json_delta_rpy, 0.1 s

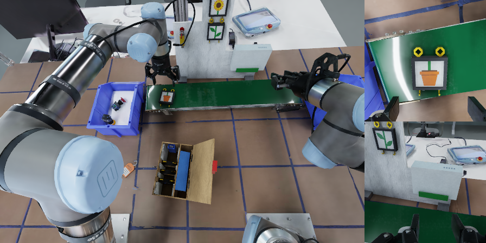R 578 -349 320, 81 15 -57, 18 -98 0, 45. L 664 90 180, -16 3 -99, -17 -98 0, 88. Camera 183 -26 814, 41 5 -91, -1 -100 -6

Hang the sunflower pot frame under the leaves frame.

{"right": {"grip": 0.52}, "left": {"position": {"x": -0.3, "y": -0.3, "z": 0.4}}}
